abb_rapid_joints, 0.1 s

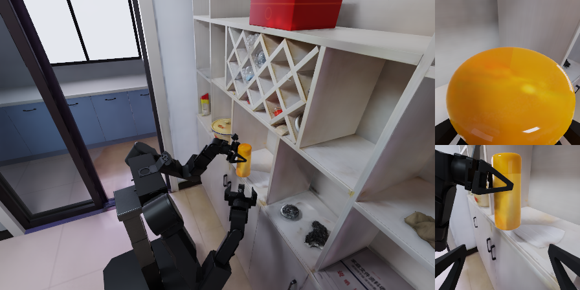R joints -16 29 -7 -122 -69 25 54, 498 -168 -301, 60 80 -1, 80 -60 0, 99. L joints 49 -3 -28 110 32 9 -74, 608 -30 -243, 72 -65 -26, -66 -75 2, 70. Torso joints 120. Base. Camera 63 -751 440, 38 73 -56, 89 -46 0
T_ROB_R: MoveAbsJ [-16.4,28.9,-6.6,-121.9,-68.9,25.1,54.0], vmax, fine, tool0;
T_ROB_R: g_MoveTo 99.3;
T_ROB_L: MoveAbsJ [49.2,-2.5,-27.5,110.4,32.2,8.8,-73.5], vmax, fine, tool0;
T_ROB_L: g_MoveTo 69.7;
Set_torso [120.0];
Set_base [0.0,0.0,0.0];

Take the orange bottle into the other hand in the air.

T_ROB_L: MoveAbsJ [49.2,-2.6,-28.2,111.2,37.6,5.8,-73.6], vmax, fine, tool0;
T_ROB_L: g_MoveTo 55.3;
Set_base [0.0,0.1,0.0];
